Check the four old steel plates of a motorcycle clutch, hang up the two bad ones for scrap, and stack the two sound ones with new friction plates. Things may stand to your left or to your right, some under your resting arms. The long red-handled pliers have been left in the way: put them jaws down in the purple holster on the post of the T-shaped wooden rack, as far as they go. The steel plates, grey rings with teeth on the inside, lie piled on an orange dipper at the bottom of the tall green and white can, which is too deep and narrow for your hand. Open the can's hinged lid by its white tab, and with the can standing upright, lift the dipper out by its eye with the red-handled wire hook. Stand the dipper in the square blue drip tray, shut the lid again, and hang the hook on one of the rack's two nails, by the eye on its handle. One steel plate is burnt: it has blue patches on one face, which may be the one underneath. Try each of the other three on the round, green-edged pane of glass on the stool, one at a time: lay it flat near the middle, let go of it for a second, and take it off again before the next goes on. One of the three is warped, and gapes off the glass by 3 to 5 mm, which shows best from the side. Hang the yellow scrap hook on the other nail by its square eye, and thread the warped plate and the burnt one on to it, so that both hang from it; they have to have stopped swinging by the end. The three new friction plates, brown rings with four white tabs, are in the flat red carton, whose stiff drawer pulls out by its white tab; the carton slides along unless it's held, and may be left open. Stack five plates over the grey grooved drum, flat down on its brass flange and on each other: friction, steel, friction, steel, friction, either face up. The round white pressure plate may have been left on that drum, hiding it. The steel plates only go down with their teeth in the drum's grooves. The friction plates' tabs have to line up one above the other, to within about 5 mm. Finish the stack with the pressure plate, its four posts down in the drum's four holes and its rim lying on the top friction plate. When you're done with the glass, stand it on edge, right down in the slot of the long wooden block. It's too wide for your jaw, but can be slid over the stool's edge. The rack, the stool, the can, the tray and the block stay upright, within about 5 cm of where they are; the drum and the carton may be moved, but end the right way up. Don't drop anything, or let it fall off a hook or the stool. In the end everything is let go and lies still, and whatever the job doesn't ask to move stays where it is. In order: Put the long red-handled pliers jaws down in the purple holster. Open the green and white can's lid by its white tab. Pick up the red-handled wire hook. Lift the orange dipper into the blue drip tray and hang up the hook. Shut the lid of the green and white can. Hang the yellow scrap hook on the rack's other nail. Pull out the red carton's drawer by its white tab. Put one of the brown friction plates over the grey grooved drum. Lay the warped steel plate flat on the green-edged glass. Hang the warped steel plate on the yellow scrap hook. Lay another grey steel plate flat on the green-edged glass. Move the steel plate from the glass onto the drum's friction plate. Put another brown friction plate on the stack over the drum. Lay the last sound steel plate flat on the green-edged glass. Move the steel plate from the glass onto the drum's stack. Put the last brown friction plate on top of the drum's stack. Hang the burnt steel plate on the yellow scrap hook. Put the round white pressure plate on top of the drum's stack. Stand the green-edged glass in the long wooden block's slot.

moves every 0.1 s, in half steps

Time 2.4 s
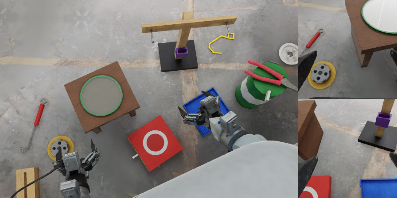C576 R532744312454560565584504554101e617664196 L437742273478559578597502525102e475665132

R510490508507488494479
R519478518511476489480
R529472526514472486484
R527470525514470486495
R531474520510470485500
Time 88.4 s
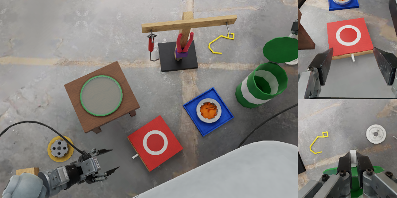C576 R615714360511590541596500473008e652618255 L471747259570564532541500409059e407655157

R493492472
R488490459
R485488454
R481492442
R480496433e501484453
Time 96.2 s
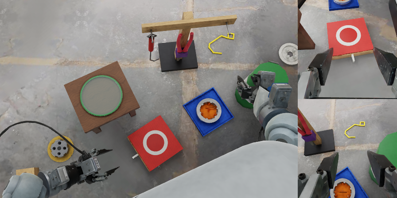C576 R575726327494570571600506503044e652622252 L471747259570564532541500409059e407655157

R497530565512470490500
R509542561509472488500e495502537
R514534548505480491500e496502522
R517534547505480491500
R514538554506474489500
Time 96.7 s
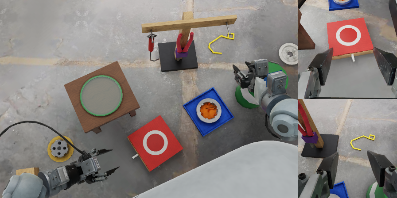C576 R575732339483566573597499524044e651622260 L471747259570564532541500409059e407655157

R518534549506478489500
R518534549504480491500
R514538554501478492500
R517530551503482493500
R521528553498484493500
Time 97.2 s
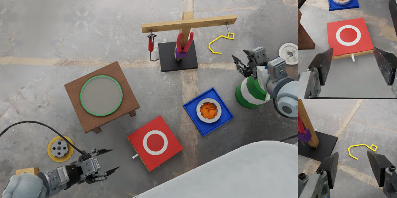C576 R577741353472565570589491544044e649624268 L471747259570564532541500409059e407655157

R519534558494484493500
R518522554498490495500e497530497
R518520554492494499500
R517526558483490500500
R519514556490494498500
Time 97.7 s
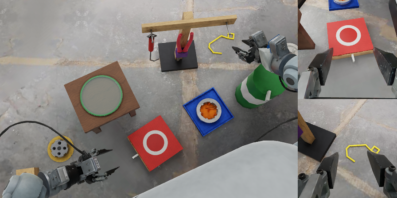C576 R580747367466572561584494555044e648632269 L471747259570564532541500409059e407655157

R521510557487500500500
R517520556476500502500
R517508556485502501500
R518508560482504502500
R514524554471502502500
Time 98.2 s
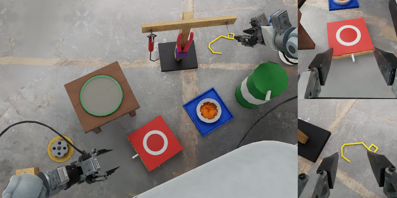C576 R583752378465582545583505556044e643642274 L471747259570564532541500409059e407655157

R514526570476504502500
R511534562479504499500
R502552541482502497500
R497558535487502495500
R492568516492500493500e457530541
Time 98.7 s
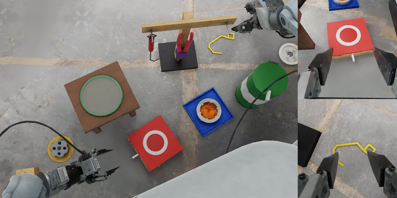C576 R584763390468589533584511554044e630656286 L471747259570564532541500409059e407655157

R485572505496498492500e462526533
R492554499498498493500
R487554495500498494500
R486556497503496493500
R481560489500496494500
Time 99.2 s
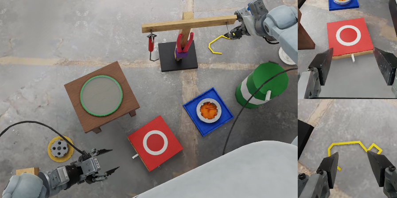C576 R580777390472591532582505556044e623662290 L471747259570564532541500409059e407655157

R492536493
R495526496
R493528497501500496500e489502513
R489532494e487502512
R492526493500496496500
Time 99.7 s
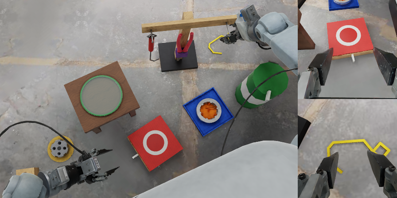C576 R578783389474591533582503557044e620665292 L471747259570564532541500409059e407655157

R498522495
R495518496
R495518496501500498500
R495516496
R491518495
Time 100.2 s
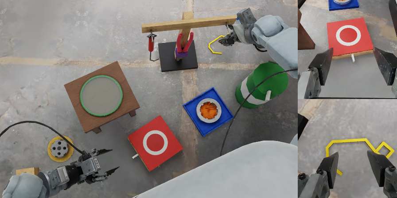C576 R577788389476591533582501557044e617667293 L471747259570564532541500409059e407655157

R498514495499498497500
R497508497e499494508
Re502492507
hold
hold
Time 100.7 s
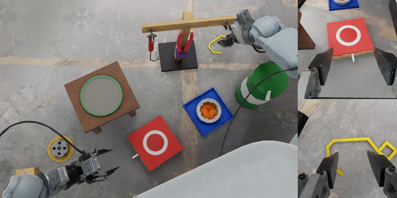C576 R577789388477592533581500558044e616666294 L471747259570564532541500409059e407655157

hold
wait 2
R482512487500500500495
R465522474500500500495
R462520471499500502492
R466518477499500502492
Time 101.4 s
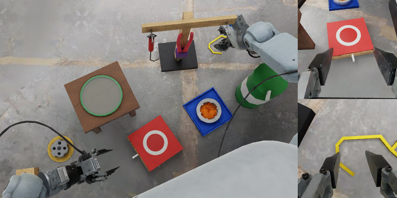C576 R573792385477592533582499558037e616668292 L471747259570564532541500409059e407655157

R472516483499500502492
R468518477499498502492
R475514482499500502492
R485516488499500502495
R489516494
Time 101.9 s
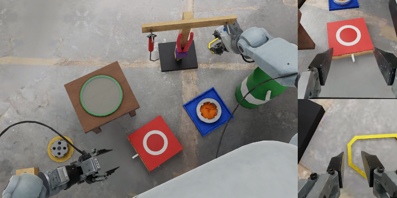C576 R568796382476591533582500558026e614671291 L471747259570564532541500409059e407655157

R498518495e490500509
R496518494e489500511
R497516497
R497516497
R496510499
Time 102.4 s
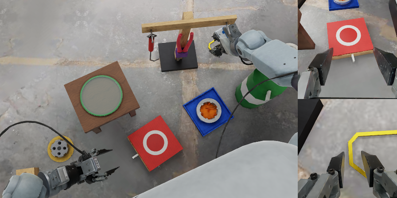C576 R568800382477591533582500558026e612671293 L471747259570564532541500409059e407655157

R496504499
hold
R494502498
R494502498
R496500499
R496500499
R496500499
R496500499
R496500499
R496500499
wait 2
R497502497
R495504496
R497504497500500500473
R499502497500500500473
